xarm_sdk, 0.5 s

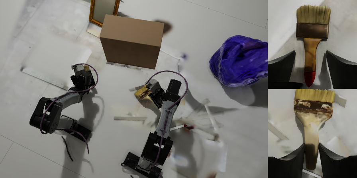R 361 -138 107, 14 49 -86, 95 -32 -3, 31. L 291 329 28, 53 55 -64, 72 -70 0, 72. Camera 66 -144 1178, 26 14 -95, 46 -89 0
right.set_servo_cartesian([360.8, -137.9, 107.3, -177.9, -30.9, 70.0])
right.set_gripper_position(307)
left.set_servo_cartesian([291.1, 328.8, 27.6, -179.7, -49.9, 45.7])
left.set_gripper_position(700)

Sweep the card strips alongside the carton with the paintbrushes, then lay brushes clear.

right.set_servo_cartesian([362.8, -97.8, 112.2, -178.0, -26.4, 59.3])
right.set_gripper_position(0)
left.set_servo_cartesian([296.3, 327.9, 102.9, -184.2, -52.8, 49.3])
left.set_gripper_position(848)
